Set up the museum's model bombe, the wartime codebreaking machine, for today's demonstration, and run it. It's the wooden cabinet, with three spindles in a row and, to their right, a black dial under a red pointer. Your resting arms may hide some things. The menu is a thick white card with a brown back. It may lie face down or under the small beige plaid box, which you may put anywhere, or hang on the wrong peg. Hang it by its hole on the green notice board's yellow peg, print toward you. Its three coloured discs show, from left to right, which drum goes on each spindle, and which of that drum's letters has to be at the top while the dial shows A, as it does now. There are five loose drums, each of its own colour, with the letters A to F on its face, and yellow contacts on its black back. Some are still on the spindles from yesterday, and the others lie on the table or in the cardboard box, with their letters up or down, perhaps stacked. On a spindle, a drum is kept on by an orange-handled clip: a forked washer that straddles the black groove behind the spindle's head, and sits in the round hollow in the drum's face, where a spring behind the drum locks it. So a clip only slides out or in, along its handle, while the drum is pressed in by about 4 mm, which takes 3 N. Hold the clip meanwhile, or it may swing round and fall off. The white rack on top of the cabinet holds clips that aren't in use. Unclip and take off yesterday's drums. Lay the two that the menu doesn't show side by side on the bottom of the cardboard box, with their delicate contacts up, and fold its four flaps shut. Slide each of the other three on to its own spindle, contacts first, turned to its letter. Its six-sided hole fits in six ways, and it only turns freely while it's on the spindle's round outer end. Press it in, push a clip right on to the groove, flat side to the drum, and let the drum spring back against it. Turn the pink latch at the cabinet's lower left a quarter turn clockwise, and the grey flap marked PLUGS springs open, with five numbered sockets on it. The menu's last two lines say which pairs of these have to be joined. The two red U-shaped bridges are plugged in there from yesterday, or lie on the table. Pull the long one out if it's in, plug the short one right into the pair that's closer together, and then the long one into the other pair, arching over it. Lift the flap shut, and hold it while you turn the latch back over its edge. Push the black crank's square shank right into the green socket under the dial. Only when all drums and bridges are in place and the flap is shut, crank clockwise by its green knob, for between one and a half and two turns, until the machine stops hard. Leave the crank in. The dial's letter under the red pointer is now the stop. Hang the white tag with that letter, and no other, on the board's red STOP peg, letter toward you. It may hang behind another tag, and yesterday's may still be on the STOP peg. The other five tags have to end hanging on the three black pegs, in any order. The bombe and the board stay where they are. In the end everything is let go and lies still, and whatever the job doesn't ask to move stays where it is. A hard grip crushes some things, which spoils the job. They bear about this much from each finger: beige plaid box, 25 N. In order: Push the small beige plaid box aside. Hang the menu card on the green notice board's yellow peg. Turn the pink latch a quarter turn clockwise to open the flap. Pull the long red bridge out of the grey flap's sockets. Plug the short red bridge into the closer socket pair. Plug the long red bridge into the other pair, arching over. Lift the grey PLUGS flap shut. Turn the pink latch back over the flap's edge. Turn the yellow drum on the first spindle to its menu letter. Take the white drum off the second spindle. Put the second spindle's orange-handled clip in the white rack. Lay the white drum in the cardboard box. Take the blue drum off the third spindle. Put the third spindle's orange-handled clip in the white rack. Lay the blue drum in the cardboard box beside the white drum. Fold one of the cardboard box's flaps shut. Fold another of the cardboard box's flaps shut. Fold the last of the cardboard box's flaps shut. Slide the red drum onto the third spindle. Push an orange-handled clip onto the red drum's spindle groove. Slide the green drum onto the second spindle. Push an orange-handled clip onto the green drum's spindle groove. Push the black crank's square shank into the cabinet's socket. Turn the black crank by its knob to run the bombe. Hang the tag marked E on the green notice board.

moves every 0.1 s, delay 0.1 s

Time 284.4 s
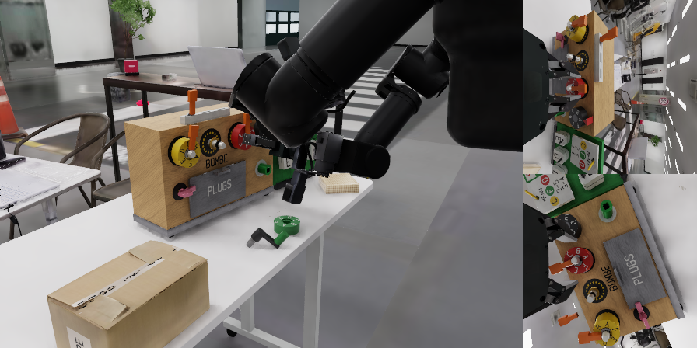C520 R494574517422503562441467427076e597532513 L496555513431541559565501576034e507531400

R506503494501494492500 L494504465500499499500e500508465
R505503495502493491500 L494503466e503508465
R505503495502492491500 L495504464
R505503496502492491500 L493504464499499500500
R505503495502493490500 L493503464
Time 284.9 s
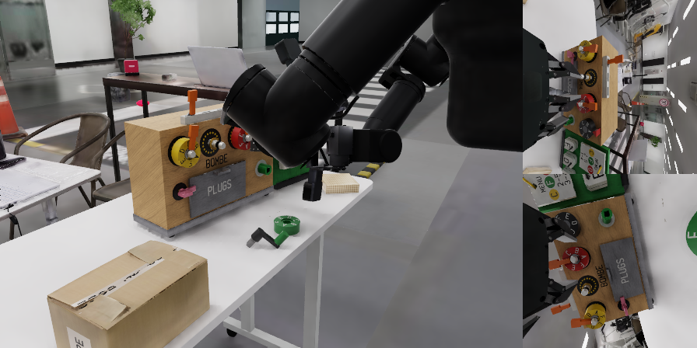C520 R498576514416514552446478419076e602526522 L494556496431542559565500576034e506532383

R504503495502492490500 L492502463500498500500
R504503495501492491500e509488514 L493502464e505499463
R504503496501493491500e509488513 L493502464e507498462
R504503496501493491500 L494504463
R503502496502492491500 L493503463500499500500
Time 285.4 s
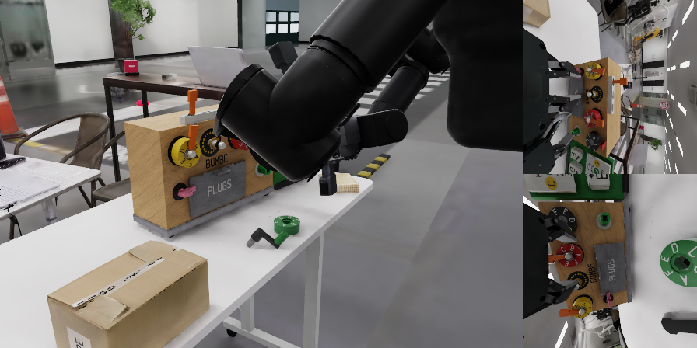C520 R501579511413528541455489411076e606519530 L490556478430542558563500577034e506530365

R505503496502492491500 L493503464500498500500
R504503496502492491500 L493503463
R504503495502493490500 L494502464
R504503495502493491500 L494502464
R503503495501492491500 L493503464499499500500e506480467
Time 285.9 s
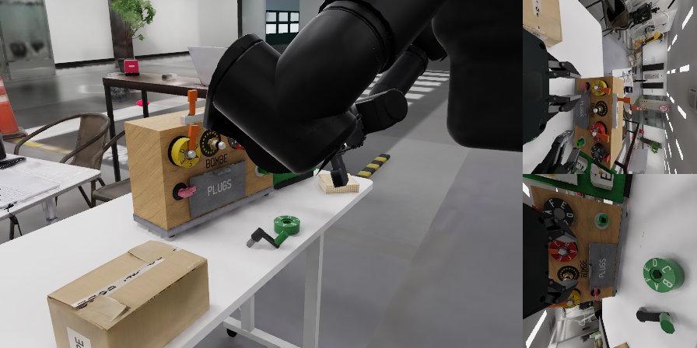C520 R503582508415542530466500406076e607512535 L486557460429541556562500579034e506521348

R504504496501492490500 L493503464e507479469
R503502496502492491500 L494503463
R504503496502492491500 L494503463499499500500
R504503496502492491500 L494503464
R503503496502493491500 L495503464
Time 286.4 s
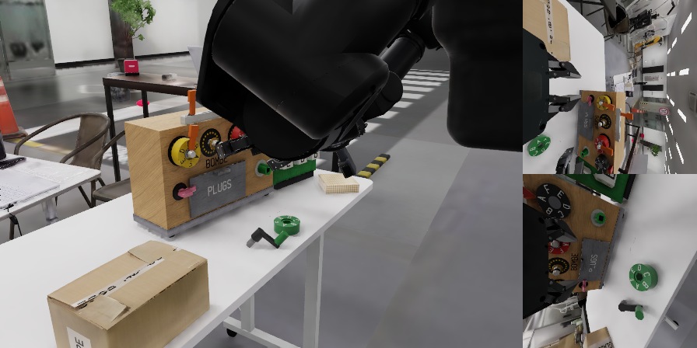C520 R506584506420557520481507402076e606505539 L482558442427541555560500580034e508509334

R503504495502493491500 L495504463499499500500
R503504494501492491500 L495504464
R504505493501490489500 L498504479
R505506493503489487500 L500504491
R504506493503489486500 L502501499
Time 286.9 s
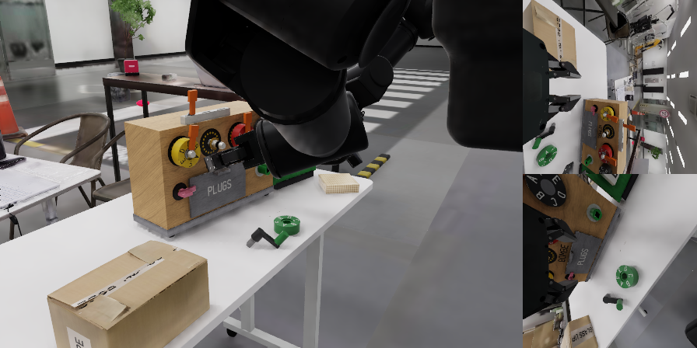C520 R509588503430571510498512401076e602498541 L479559428427542553559500581034e508496326

R504507493503488486500
R504507495503488487500
R504507494503489486500e479492495
R504508494503489486500
R501507492502489487500
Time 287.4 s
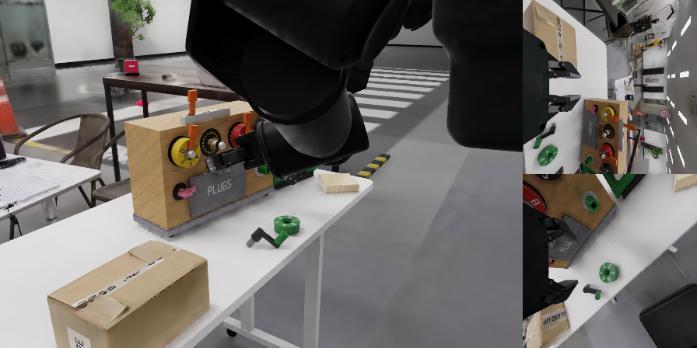C520 R513593500451587502522515404076e591492539 L479559428427542554559500581034e508496326

R502509494502489486500
R503511495503489486500
R503512495503489486500
R504513494503489486500
R502514495503489486500
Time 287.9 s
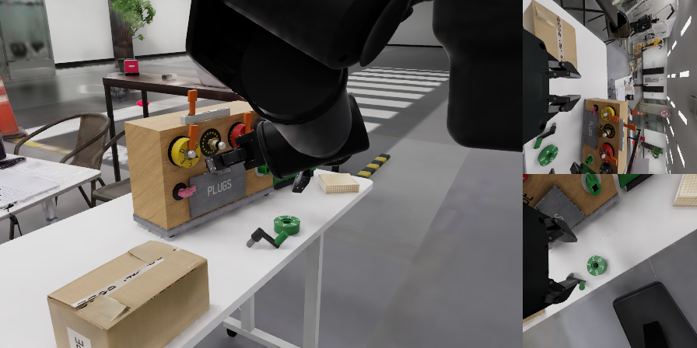C520 R516599496475597498545509411076e577490531 L480559428427542554559500581034e508496326

R502516495503488486500
R499522496503489487500
R497524497503491488500
R498521498502494491500
R499517499501497496500e496520485
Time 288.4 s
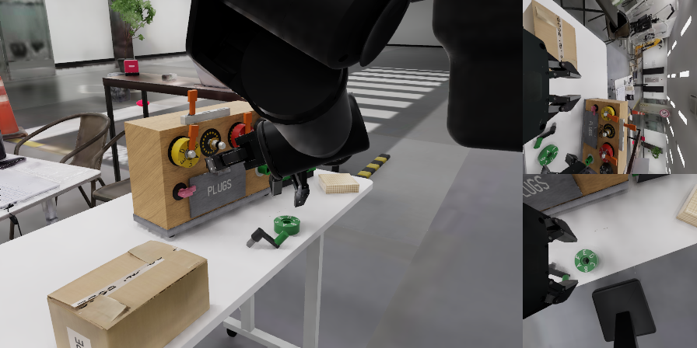C520 R516608494498600499562501421076e563492517 L480559428427542554559500581034e508496326

R500515500e503521494
R502513495
R501510497
R500508497
R501508498500500499500
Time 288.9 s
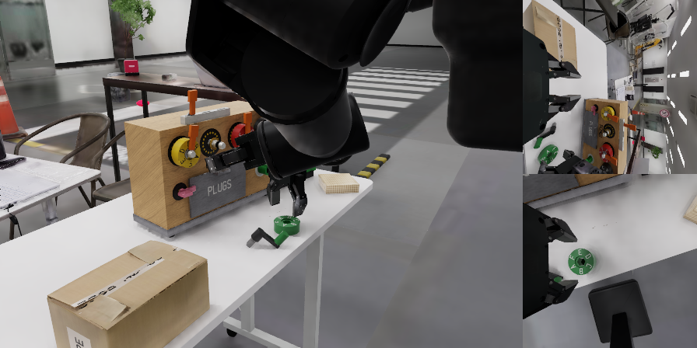C520 R515615495500600500563500422076e562499513 L480559428427542554559500581034e508496326

R501509498e503514495
R500509498e505515496
R502507495
R502502497
R501500498
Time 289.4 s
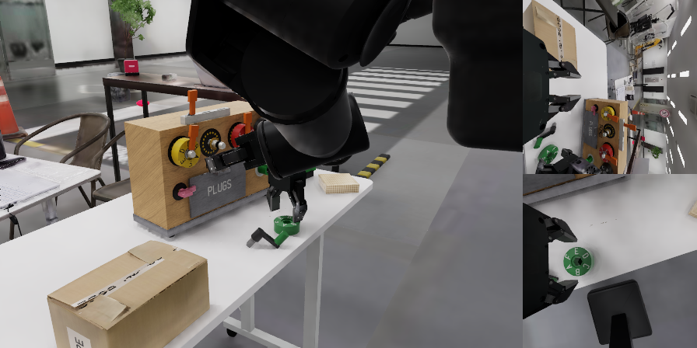C520 R515618495500600501563500423076e563503511 L480559428427542554559500581034e508496326

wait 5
R501508500
R501517502
R502517501
R502512500
R500510499
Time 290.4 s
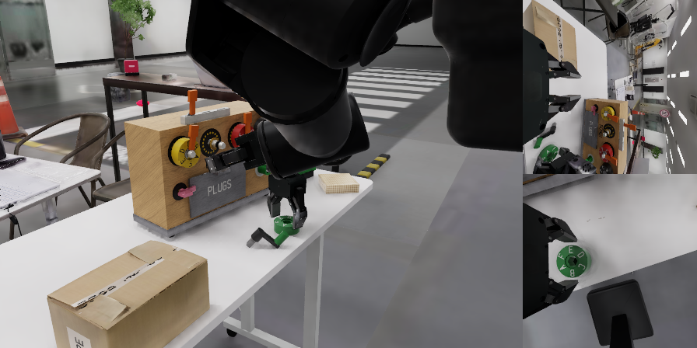C520 R515623495501600500563500422076e563506509 L480559428427542554559500581034e508496326

R500510500e504513494
R501506500e505511497
R502503496
R500500499499500499492
R500500500500500499492
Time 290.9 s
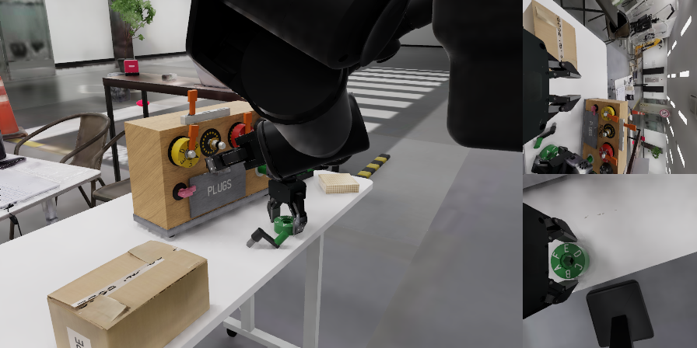C520 R516626495501600500563499422075e565510507 L480559428427542554559500581034e508496326

R499500501500500500484
R500500501500500500484
R500500500500500500486
R500500500500500500492
R500500500500500500492
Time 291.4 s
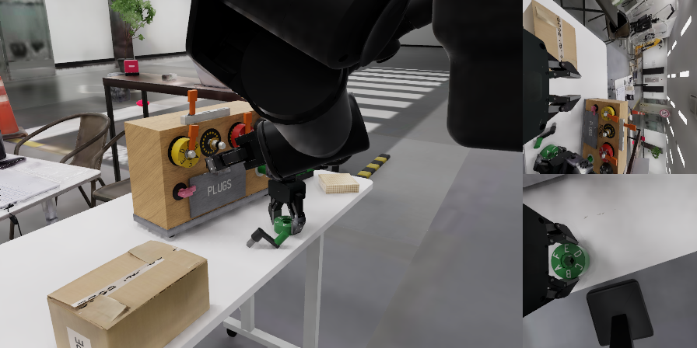C520 R515626495501600500563499422066e564509507 L480559428427542554559500581034e508496326

R500493500500500500492
R500486500
R498476501
R497469500
R496479500
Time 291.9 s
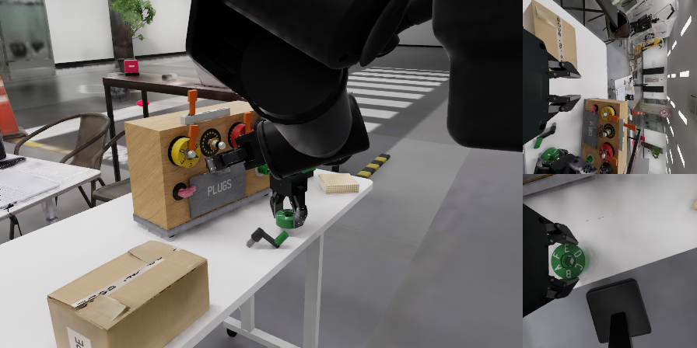C520 R517620495502600500563499422066e565507510 L480559428427542554559500581035e508496326

R496491500e503500504
R499498500e503504501
R500500497
R499500497
R499499498
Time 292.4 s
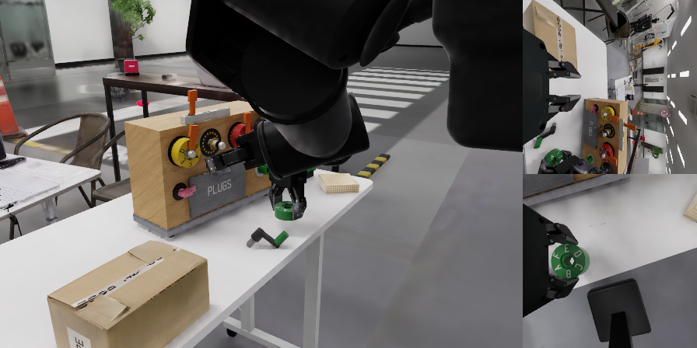C520 R516616495501600500563499422066e566505513 L480559428427542554559500581035e508496326

hold
hold
hold
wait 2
R497496500501502504490 L497496514
R493492500503504509490 L494491528499501499500
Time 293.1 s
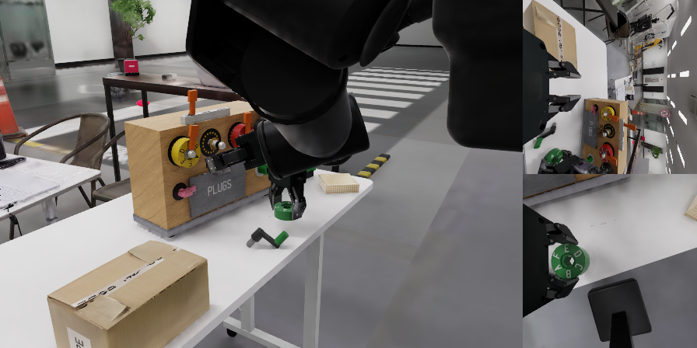C520 R515616495500600500562500422066e566505514 L480559428427543553559501580035e508497327

R492491500503505510490 L491483537
R496494498501503506490 L492485526
R496494499501503506490 L493487526502501500500
R493492500502504509490 L492489530
R493491499502504510490 L489484536501501500500
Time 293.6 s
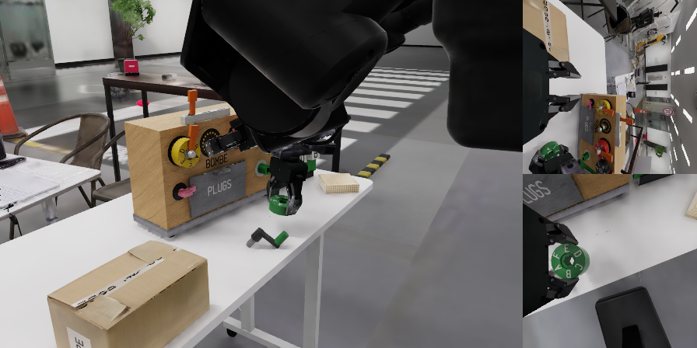C520 R512612495485599506556513418066e571506518 L477555442429545554561501579035e506504333

R495494498501503507490 L492488525
R495494498501503507490 L491486525
R492491499502504509490 L491489530500500500500
R492491499502505510490 L490484536501501500500
R495494499501503507490e512510503 L492487525
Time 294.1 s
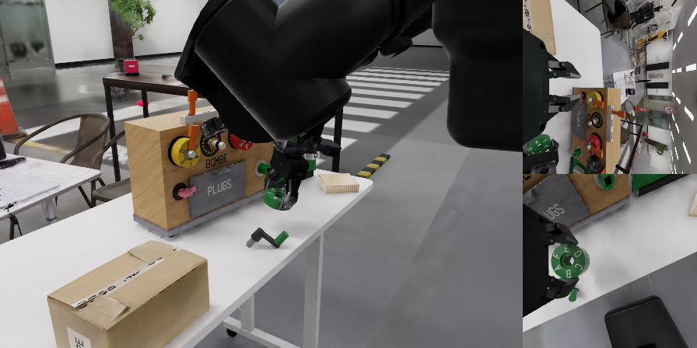C520 R508607495470595512547525415066e577509522 L474551457431546555563501578035e502513343

R496494498501503506490e512510502 L491487525501500500500
R494492499502504509490 L491489530
R493491498501504510490 L490484536500501500500
R496495499501503506490 L493488525
R494494499502503507490 L491487525e497510524
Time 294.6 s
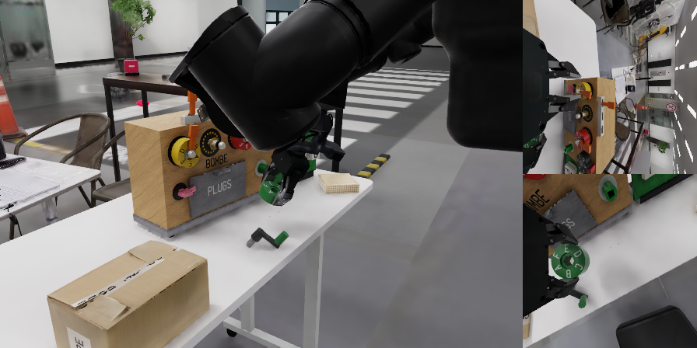C520 R505603495458589517538534414066e583513524 L471546471432547556564501577035e499518356

R492491499502504509490 L491489530e497511530
R493491499502505510490 L491486535501501499500
R495494500502503507490 L493488524
R496494499501503507490 L493487524
R492490501502504510490 L492489530500500499500
